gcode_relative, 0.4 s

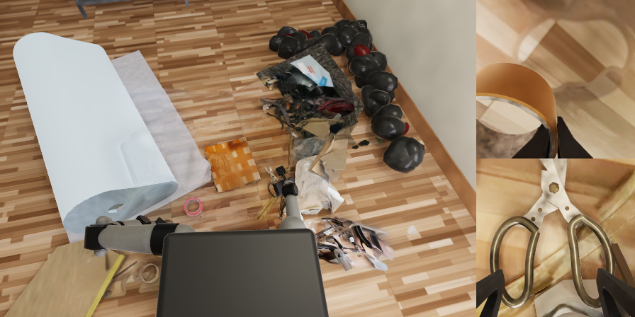R 465 -260 52, 41 17 -90, 37 -93 -1, 73. L 203 362 100, 1 0 -100, -77 64 -1, 5. Camera -121 2 1422, 49 -2 -87, -3 -100 1

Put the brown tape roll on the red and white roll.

T1 G91 G1 X-2.0 Y0.6 Z-1.4 A-0.1 B0.0 C0.1 S74.1
T2 G91 G1 X67.7 Y-61.2 Z19.3 A0.1 B0.0 C0.2 S0.0
